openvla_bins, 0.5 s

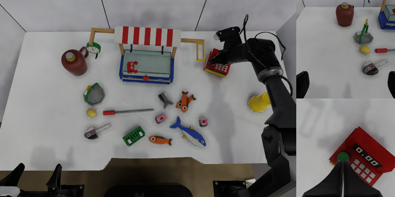R 274 -159 740, -15 -10 98, 94 -32 11, 0. L -302 196 527, 2 -65 76, 100 1 -2, 100. Camera 757, 0 -31 -95

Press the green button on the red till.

126 128 151 128 128 128 0 128 128 128 128 128 128 255
